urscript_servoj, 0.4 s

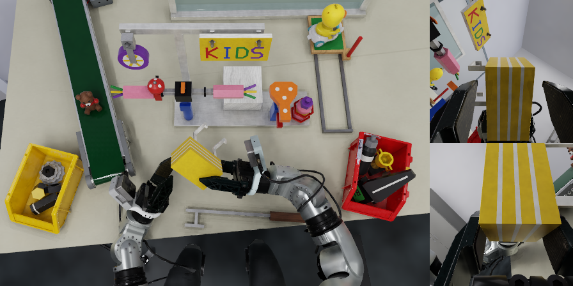R joints -35 -34 23 6 80 32 49, 279 32 142, 12 96 25, 75 7 -65, 46. L joints -7 11 10 -3 -70 26 -56, 281 99 150, 59 -51 62, -75 -7 65, 56. Camera 138 14 821, 28 0 -96, -2 -100 0
servoj([-0.6162, -0.5903, 0.4038, 0.1115, 1.3894, 0.5510, 0.8611]) # right
rq_move(112) # right
servoj([-0.1164, 0.1895, 0.1825, -0.0446, -1.2279, 0.4573, -0.9687]) # left
rq_move(81) # left

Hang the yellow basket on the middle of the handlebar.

servoj([-0.6159, -0.5899, 0.4036, 0.1109, 1.3895, 0.5507, 0.8601]) # right
rq_move(147) # right
servoj([-0.2081, 0.1478, 0.1554, -0.0707, -1.2342, 0.4698, -0.8447]) # left
rq_move(79) # left
